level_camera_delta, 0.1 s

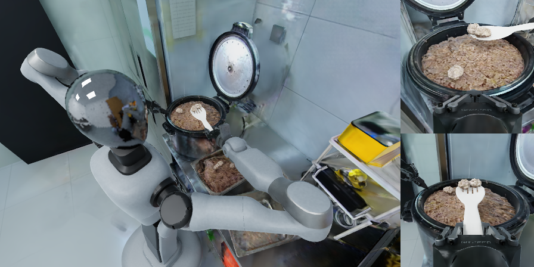R 41 704 715, -35 40 85, 92 -1 38, 34. L -207 730 870, 79 60 12, 14 1 -99, 0. Camera 1019, 0 73 69, 100 0 0

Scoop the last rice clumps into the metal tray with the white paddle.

R526500437501499501466 L498505498499500501500
